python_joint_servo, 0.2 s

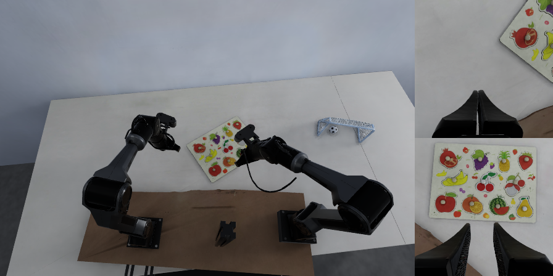R joints 37 78 -44 -2 34 3, 253 -114 156, 34 24 -91, 56 -83 0, 26. L joints -7 91 -63 -2 60 13, 304 210 125, 11 -5 -99, -44 -90 -1, 0. Camera -98 40 976, 46 -1 -89, -3 -100 -1
right.servo_j([0.638, 1.353, -0.771, -0.027, 0.595, 0.053])
right.gripper.move(0.026)
left.servo_j([-0.114, 1.583, -1.105, -0.028, 1.044, 0.226])
left.gripper.move(0.000)

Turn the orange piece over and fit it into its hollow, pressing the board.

finish()
